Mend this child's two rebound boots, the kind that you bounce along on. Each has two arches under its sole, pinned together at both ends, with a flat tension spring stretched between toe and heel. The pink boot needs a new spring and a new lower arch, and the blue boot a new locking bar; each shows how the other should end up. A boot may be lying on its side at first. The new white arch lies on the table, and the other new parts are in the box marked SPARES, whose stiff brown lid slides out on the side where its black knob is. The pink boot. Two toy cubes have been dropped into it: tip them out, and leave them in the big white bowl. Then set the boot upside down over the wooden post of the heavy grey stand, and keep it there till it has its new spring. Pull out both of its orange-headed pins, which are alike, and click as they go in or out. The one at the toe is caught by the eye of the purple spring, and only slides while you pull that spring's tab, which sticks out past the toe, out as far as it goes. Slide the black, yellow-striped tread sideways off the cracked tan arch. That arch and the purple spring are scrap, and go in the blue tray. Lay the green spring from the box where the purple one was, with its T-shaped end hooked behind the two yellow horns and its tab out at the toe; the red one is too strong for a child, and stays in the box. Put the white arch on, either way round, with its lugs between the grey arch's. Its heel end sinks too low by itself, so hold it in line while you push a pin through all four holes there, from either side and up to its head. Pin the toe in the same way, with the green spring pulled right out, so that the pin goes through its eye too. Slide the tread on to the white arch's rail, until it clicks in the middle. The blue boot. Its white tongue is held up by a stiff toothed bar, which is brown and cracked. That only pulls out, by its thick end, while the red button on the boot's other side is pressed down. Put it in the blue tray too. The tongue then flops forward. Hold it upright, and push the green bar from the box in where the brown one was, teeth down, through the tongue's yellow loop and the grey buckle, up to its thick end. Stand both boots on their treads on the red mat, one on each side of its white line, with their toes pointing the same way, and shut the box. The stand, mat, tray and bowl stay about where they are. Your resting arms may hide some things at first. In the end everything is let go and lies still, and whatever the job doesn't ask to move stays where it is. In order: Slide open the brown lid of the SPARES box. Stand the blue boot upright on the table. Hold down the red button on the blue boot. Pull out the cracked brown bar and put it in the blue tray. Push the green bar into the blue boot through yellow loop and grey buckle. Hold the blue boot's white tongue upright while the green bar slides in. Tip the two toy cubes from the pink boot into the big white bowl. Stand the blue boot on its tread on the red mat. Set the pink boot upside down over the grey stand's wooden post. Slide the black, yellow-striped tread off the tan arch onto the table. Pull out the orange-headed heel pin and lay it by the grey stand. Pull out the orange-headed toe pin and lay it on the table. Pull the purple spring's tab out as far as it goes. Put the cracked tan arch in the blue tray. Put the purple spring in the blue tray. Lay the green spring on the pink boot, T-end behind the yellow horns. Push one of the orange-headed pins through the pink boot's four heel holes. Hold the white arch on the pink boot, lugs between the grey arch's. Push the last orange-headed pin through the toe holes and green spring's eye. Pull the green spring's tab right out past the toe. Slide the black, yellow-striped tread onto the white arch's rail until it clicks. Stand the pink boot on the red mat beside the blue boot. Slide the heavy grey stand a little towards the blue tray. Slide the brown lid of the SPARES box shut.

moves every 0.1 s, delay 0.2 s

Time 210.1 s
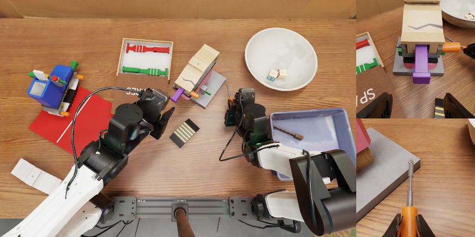C572 R554697329490554584599501511014 L498657313555543572581496441043

R512520496500509496490 L504500503
R509519494499507497490 L503500502
R507516494499506498490 L502499501
R506514494500506498490
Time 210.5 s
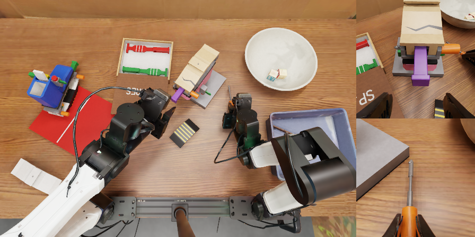C572 R556703329498553585600496504014 L498657314555542572581496441043

R506512496501505499490
R506511498501505499490
R506510498501504499490
R506508498500504499490
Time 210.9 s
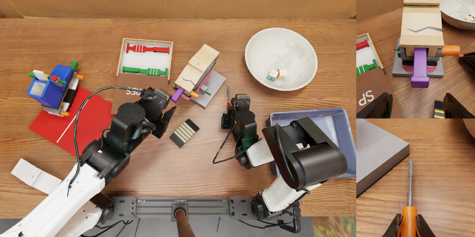C572 R555705330499551586600496504014 L499657314554542573581496442043

R506505497500504499490
R506504497500504499490
R506504497500504499490
R506504497500504499490
